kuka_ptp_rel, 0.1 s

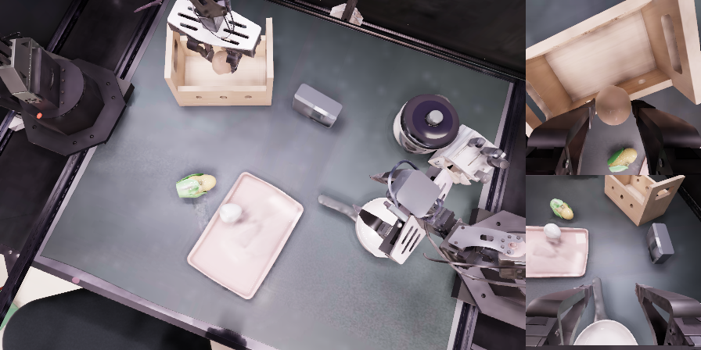R joints 15 -22 57 -63 28 77, 10 -138 142, 24 69 -68, 97 -24 11, 54. L joints 28 -4 28 2 62 -64, 160 188 129, 3 -3 -100, -3 -100 3, 38. Camera -143 1 708, 21 6 -98, 35 -94 1

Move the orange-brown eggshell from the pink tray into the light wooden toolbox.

L: PTP_REL {A1 1.20, A2 0.80, A3 0.07, A4 -0.04, A5 -0.59, A6 0.66}
L: GRIP(31.9)
